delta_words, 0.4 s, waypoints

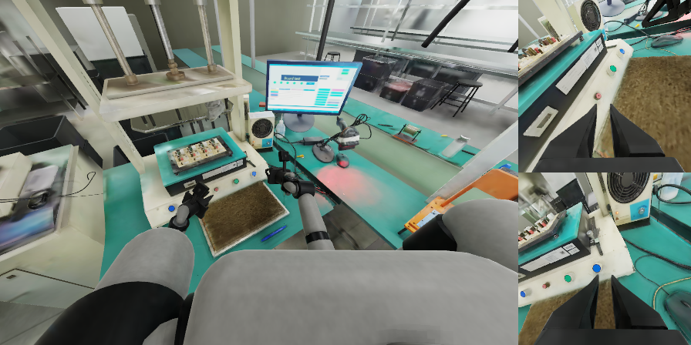R 43 547 537, -49 42 77, 86 39 34, 19. L -211 560 409, 38 41 83, 79 33 -52, 20. Base. Camera 640, 0 72 70, 100 0 0

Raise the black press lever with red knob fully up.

R right 72 up 28 near 16 tipaway 3 cw 6 tipright 23 open 1 L right 77 up 32 away 34 tipaway 14 cw 11 tipleft 17 open 2 B500500500
